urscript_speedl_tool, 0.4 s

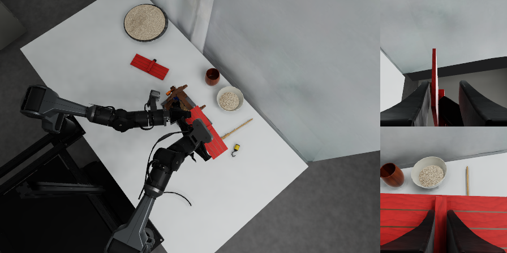R 51 838 204, 52 66 55, 57 21 -79, 12. L -15 823 259, 99 10 11, 11 -98 -18, 28. Camera 1132, 0 97 26, 100 0 0

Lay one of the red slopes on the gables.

speedl(in_tool([0.000, 0.000, 0.000, 0.00, 0.00, 0.00]), a=5) # right
rq_move(255) # right
speedl(in_tool([0.000, -0.001, 0.000, 0.00, 0.00, 0.00]), a=5) # left
rq_move(184) # left
